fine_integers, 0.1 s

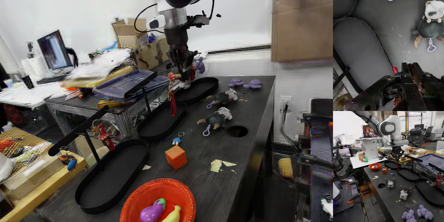R 592 -68 216, 3 -1 -100, -91 41 -3, 12. Camera 243 539 449, 54 -70 -46, -84 -50 -22
59156,-6822,21649,-16991,26227,-427,1221

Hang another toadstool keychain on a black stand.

62879,-10073,21443,-15283,27464,-29,0
